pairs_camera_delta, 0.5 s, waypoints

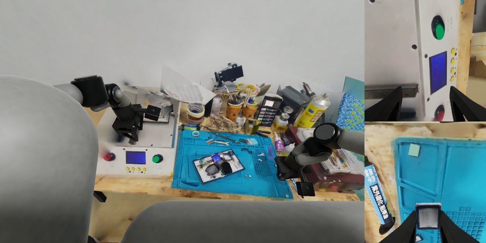R 394 215 644, 1 71 71, -100 -2 3, 23. L -159 42 580, 18 70 69, -10 71 -70, 50. Base. Camera 652, 0 -70 -71

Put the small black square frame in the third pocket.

R: position x=+11 y=+26 z=+15 rotation rx=-0.2 ry=+1.2 rz=+1.2 grip=-4 | L: rotation rx=+0.1 ry=+0.0 rz=-0.1 grip=+1 | base forward=+0 left=+0 turn_left=+0.0
